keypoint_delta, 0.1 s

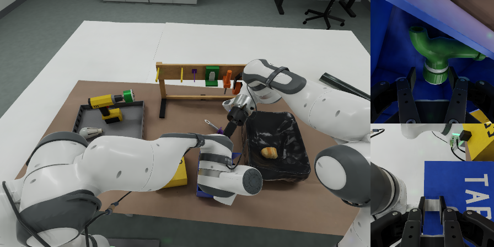R 129 640 357, -54 26 -80, 2 96 29, 23. L 115 826 304, -19 91 38, -90 -1 -43, 54. Camera 866, -1 81 58, 100 1 0

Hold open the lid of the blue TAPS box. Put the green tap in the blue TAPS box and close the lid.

R500500500501521507500478493 L499489499504500502496500498
